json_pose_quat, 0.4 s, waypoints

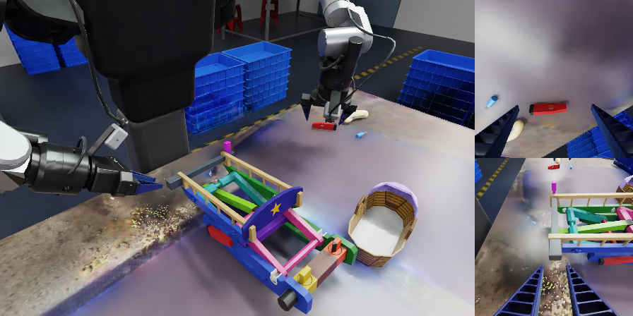R 224 -151 112, 6 86 -51, 99 2 14, 34. L 265 430 80, -15 15 -98, -80 -60 3, 103. Camera 720 -321 550, -61 51 -60, 64 77 0
{"right": {"position": [0.224, -0.151, 0.112], "rotation": [0.307, -0.582, -0.645, -0.388], "gripper": 0.034}, "left": {"position": [0.265, 0.430, 0.080], "rotation": [0.033, -0.888, 0.447, 0.099], "gripper": 0.103}}

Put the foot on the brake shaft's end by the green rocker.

{"right": {"gripper": 0.035}, "left": {"position": [0.238, 0.493, 0.070], "rotation": [0.055, -0.895, 0.426, 0.121]}}
